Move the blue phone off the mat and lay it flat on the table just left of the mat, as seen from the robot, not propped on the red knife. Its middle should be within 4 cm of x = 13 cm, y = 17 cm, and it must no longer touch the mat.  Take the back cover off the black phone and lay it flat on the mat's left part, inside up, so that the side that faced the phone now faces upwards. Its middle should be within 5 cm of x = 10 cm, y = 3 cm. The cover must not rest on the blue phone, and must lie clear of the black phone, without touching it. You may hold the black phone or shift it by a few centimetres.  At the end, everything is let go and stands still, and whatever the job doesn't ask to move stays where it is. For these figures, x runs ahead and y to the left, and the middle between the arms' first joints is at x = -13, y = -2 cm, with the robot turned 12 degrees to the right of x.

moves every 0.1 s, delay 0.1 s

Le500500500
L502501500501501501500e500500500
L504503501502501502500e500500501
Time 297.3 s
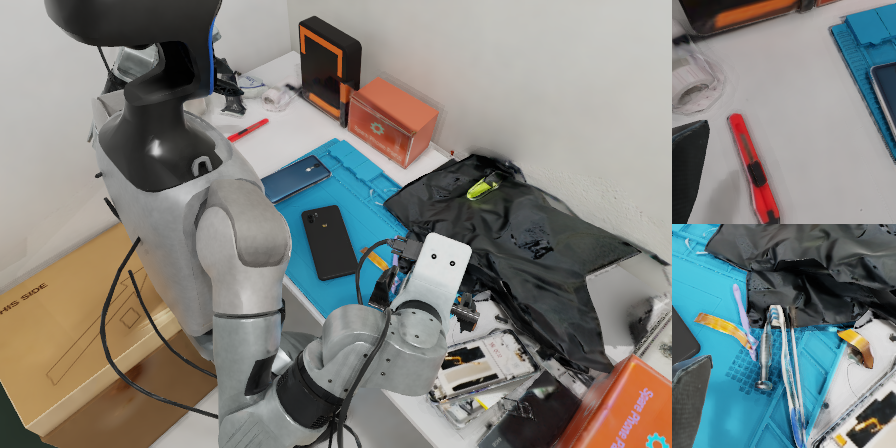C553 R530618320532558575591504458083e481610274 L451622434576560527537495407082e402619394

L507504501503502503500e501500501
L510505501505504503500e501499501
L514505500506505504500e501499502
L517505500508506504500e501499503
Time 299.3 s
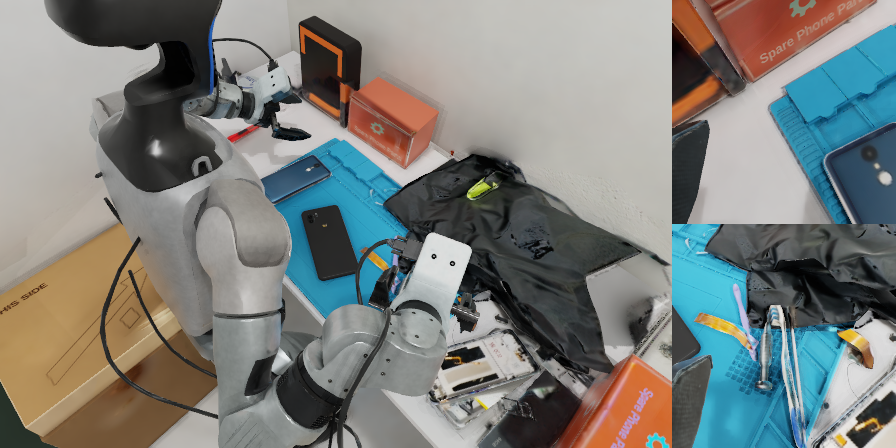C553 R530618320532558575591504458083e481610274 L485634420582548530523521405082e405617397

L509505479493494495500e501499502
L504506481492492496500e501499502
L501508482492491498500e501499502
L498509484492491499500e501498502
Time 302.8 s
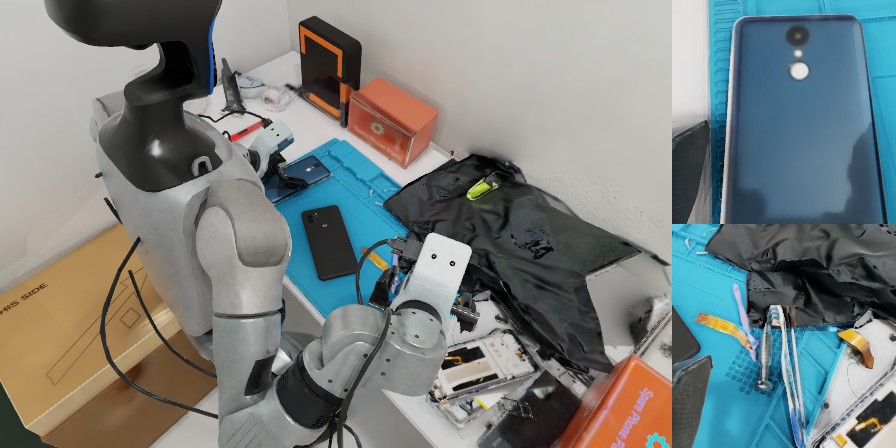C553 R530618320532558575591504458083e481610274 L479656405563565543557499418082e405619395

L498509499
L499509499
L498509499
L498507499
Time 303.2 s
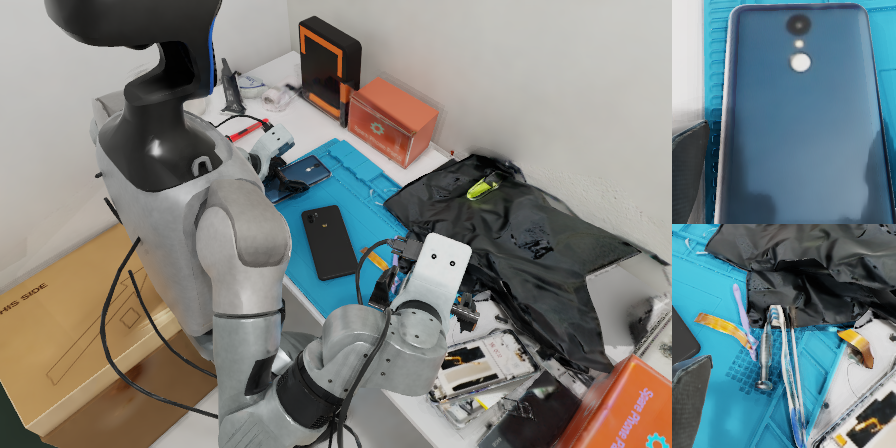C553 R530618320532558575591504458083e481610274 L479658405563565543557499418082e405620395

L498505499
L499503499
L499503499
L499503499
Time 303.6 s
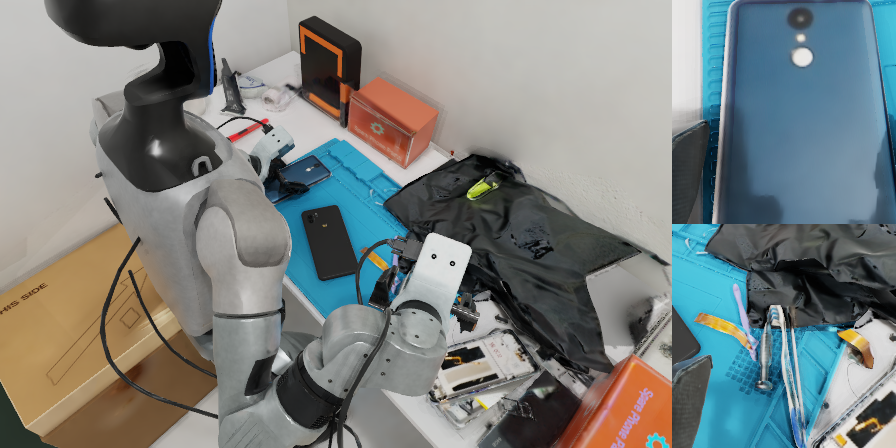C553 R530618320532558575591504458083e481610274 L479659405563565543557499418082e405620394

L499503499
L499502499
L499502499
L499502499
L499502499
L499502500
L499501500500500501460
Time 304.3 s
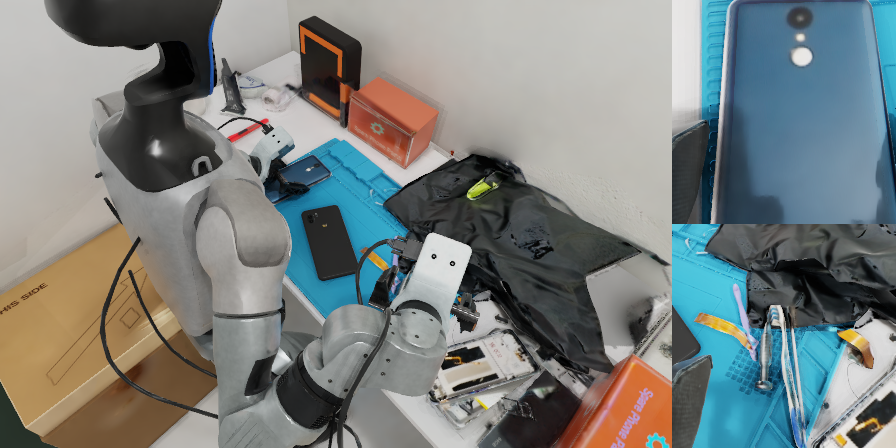C553 R530618320532558575591504458083e481610274 L479659405563565543557499418082e405621394

L499502499499500501460
L499501498499500501460
L500501498499500501460
L500501498499501501460
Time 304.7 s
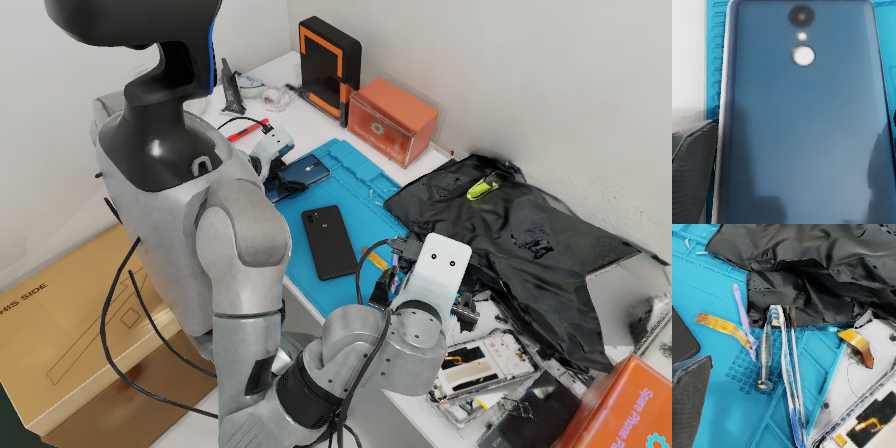C553 R530618320532558575591504458083e481610274 L479659406562564544558500418075e405620394

L499497498
L499492498
L495484502
L492476508
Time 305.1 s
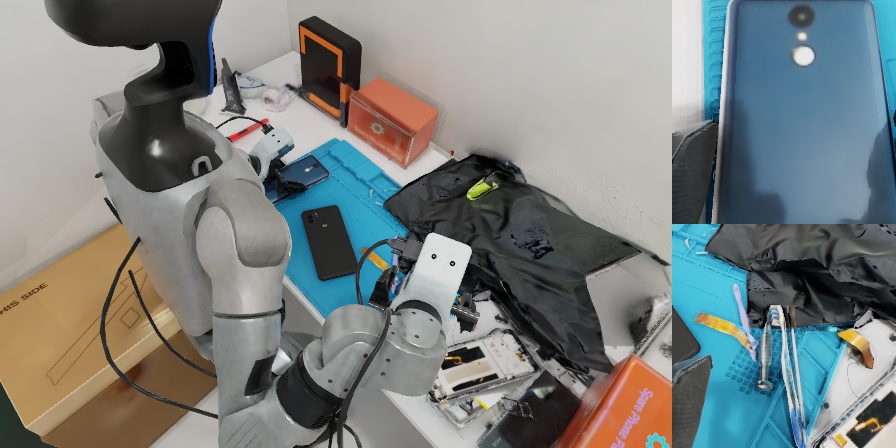C553 R530618320532558575591504458083e481610274 L478659405562567542557500418075e405620395

L495478509
L500485505501499497490
L504492502501499497490
L503494503
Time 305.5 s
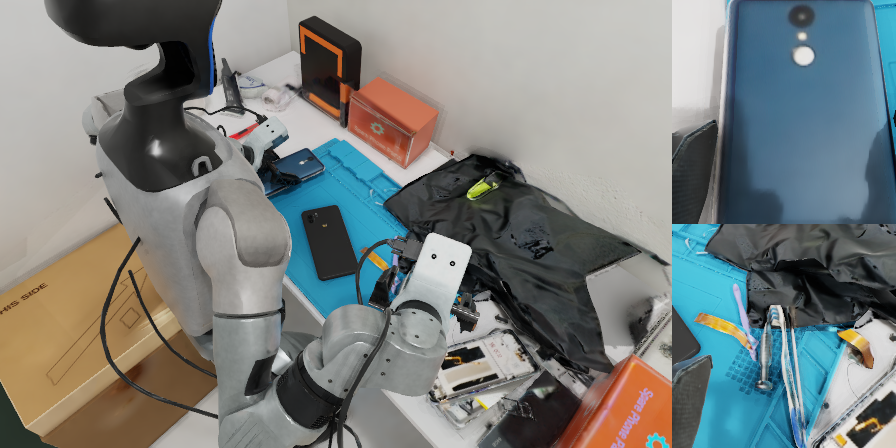C553 R530618320532558575591504458083e481610274 L476655406561567542556500417075e403616397

L503494503
L503494503
L502494503
L502495503
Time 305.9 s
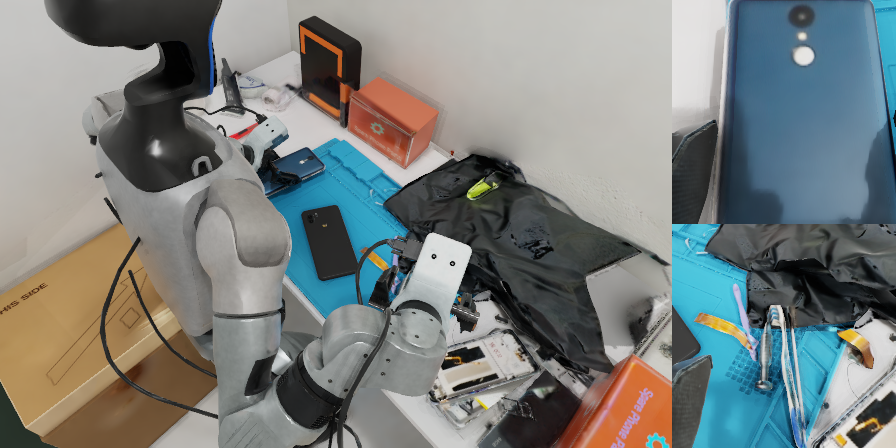C553 R530618320532558575591504458083e481610274 L476654406561567542557500418075e403616397

L501497502
hold
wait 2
L491498508500499500490
L482497515500497500490
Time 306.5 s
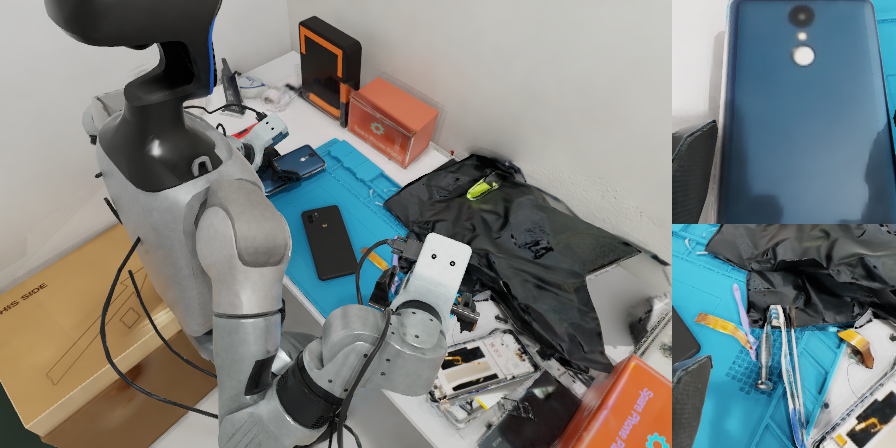C553 R530618320532558575591504458083e481610274 L476653407562566543557500418075e402615397

L474496523500496500490
L474496525499495498490
L481496521500496498490
L481499524500495497490
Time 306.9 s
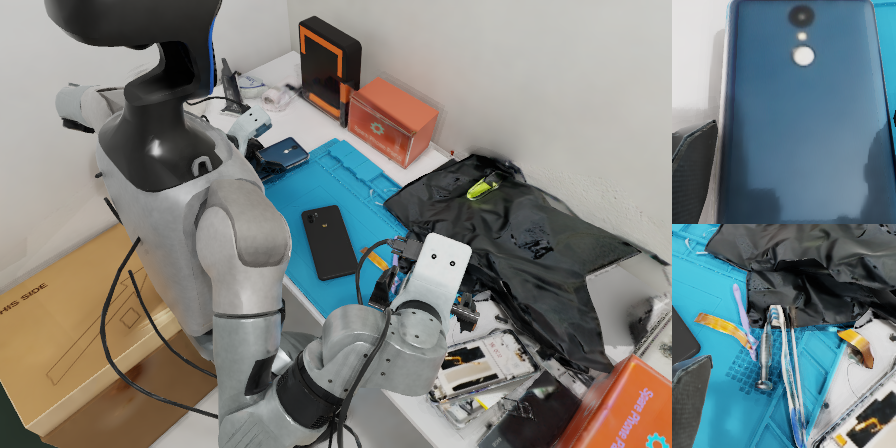C553 R530618320532558575591504458083e481610274 L467653413559567545560501420075e396606397

L477502526500496498490
L478504524501496499490
L486506521502497498490
L489511517502497498490
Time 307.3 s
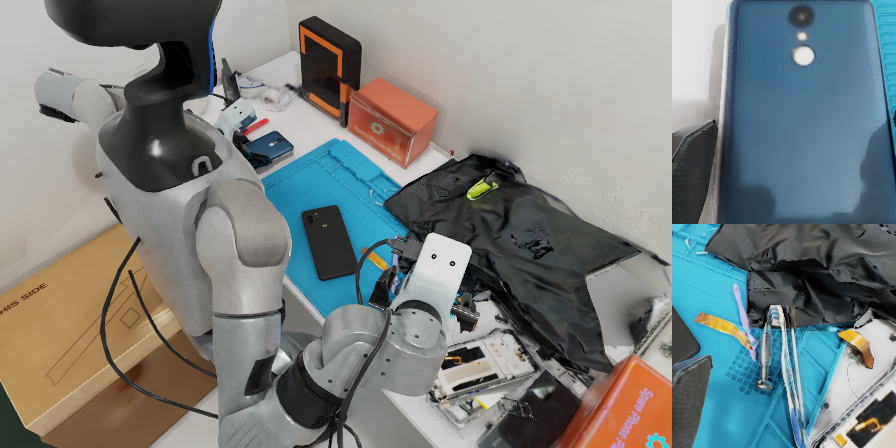C553 R530618320532558575591504458083e481610274 L460654420558567547563499423075e392600395

L489517512
L492517506
L495514502
L496511501
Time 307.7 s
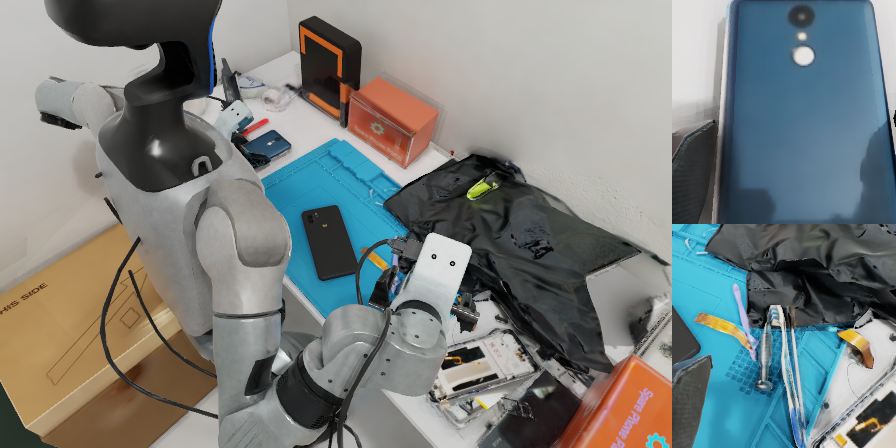C553 R530618320532558575591504458083e481610274 L458658423558565549565499424075e392602394

L496508501
L497506501
L497504501500499501514
L498503501500499501509
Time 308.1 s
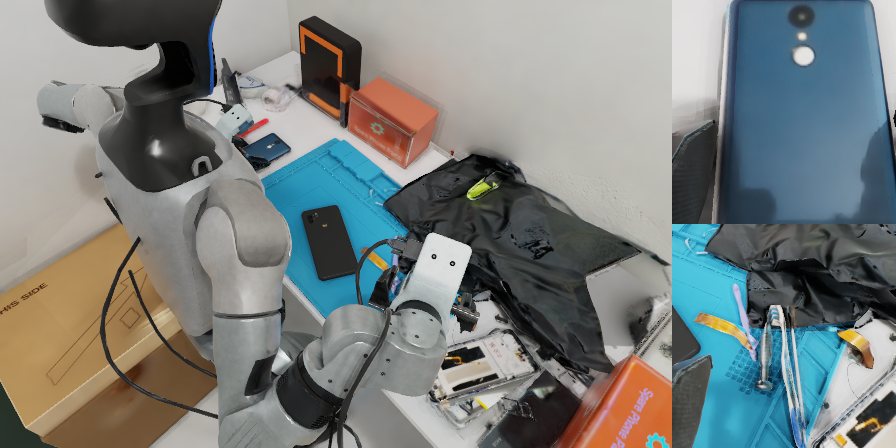C553 R530618320532558575591504458083e481610274 L457660423558565549565499424075e392604393

L498503501500499501508
L496504500
L496504500
L497503500
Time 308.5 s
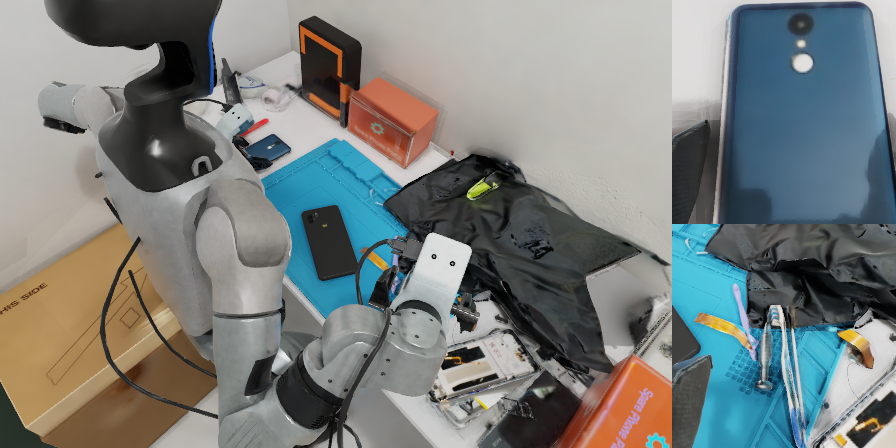C553 R530618320532558575591504458083e481610274 L458660423558565549565499424082e392604393

L498502500
L498493500
L499483500
L501470499
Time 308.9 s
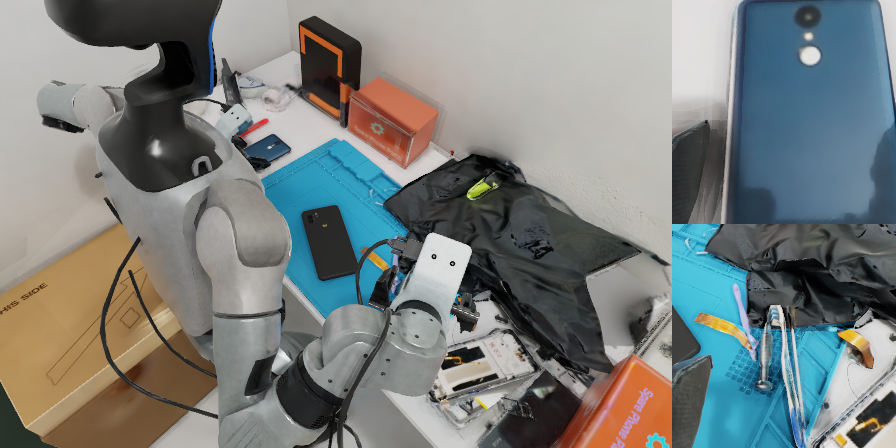C553 R530618320532558575591504458083e481610274 L456660423557566549565501424082e392602393

L504461501
L506470501
L508481502500500496500
L507491502500500496500
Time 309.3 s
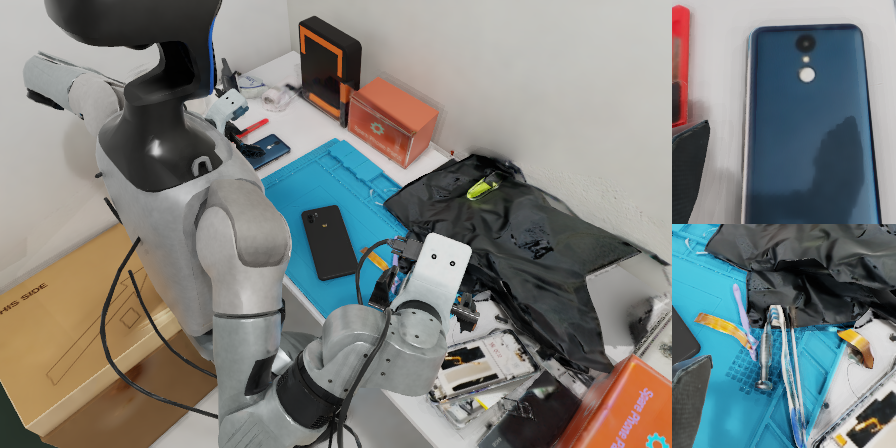C553 R530618320532558575591504458083e481610274 L456651423556567549565501424082e391593396

L503496501
L503497500
L502498500
L501499500
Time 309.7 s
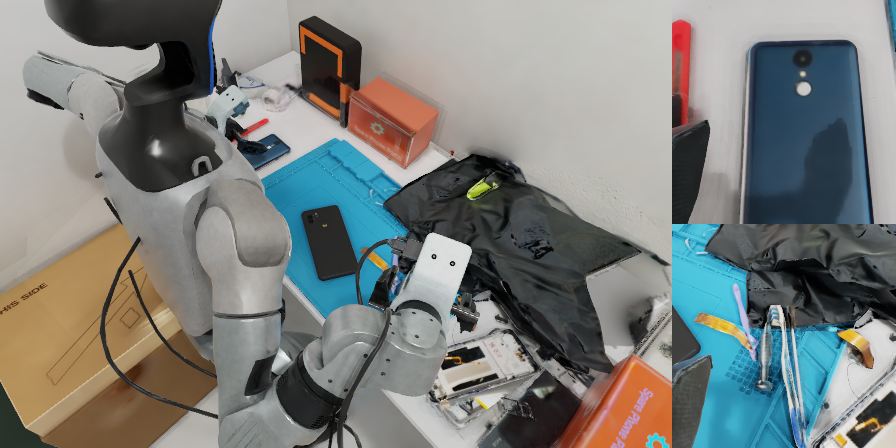C553 R530618320532558575591504458083e481610274 L456650424557566549565500424082e391593396

hold
hold
hold
hold
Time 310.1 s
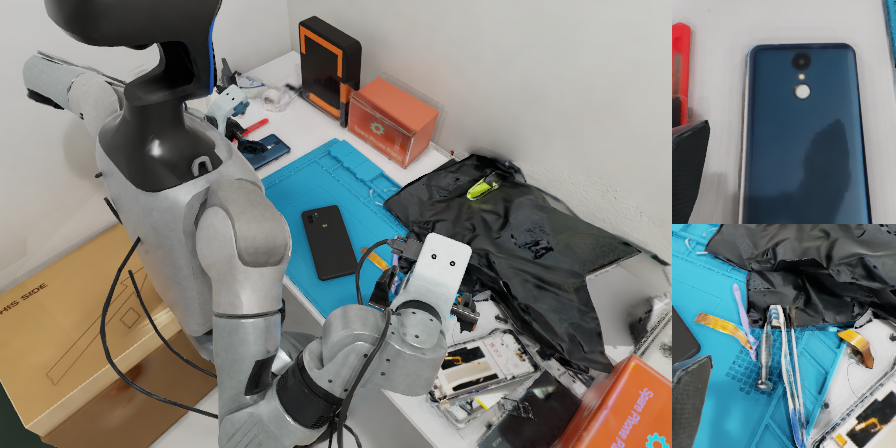C553 R530618320532558575591504458083e481610274 L457650424558566549565500424082e391593396

R500501501e501500500
R500502504500498500500e502500500
R501504509500496500500e505501501
R501506515499494499500e508501502
R502509520499492499500e510501502
R500511524498491498500e512501503
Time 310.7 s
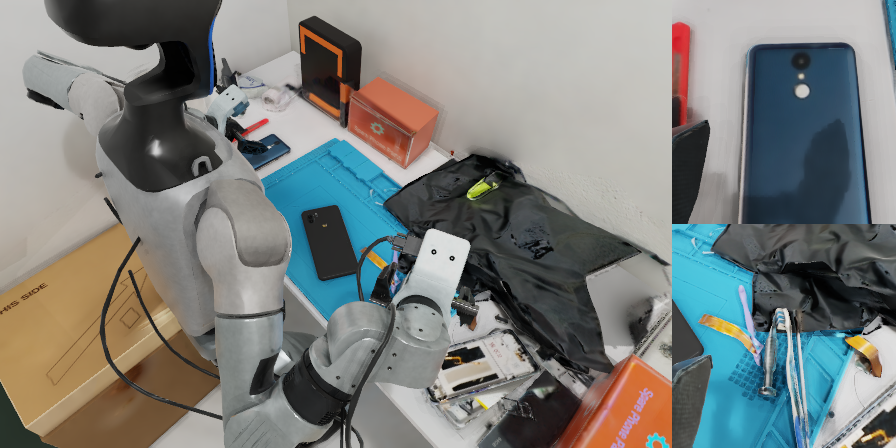C553 R530620323528559576593504462083e482610275 L457650424558566549565499424082e391593396

R499513529499489498500e514501503
R496514532499488498500e515501504
R493515536499486498500e517500505
R490517537499486498500e518500506
